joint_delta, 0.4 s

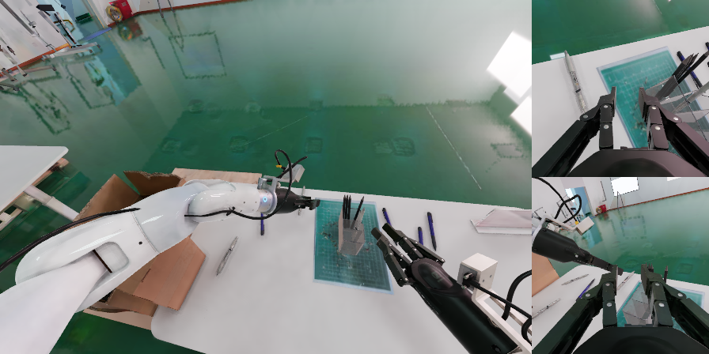R joints 18 -55 -5 74 -35 -46 -18, 478 -134 232, 79 61 -6, 58 -78 -24, 31. L joints -80 63 66 -65 112 36 -102, 614 36 113, 55 -47 -69, -36 -88 31, 30. Camera 215 21 707, 61 26 -75, 25 -96 -12

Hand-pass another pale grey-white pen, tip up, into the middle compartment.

R500500500500500500500501 L481549475576589553387501
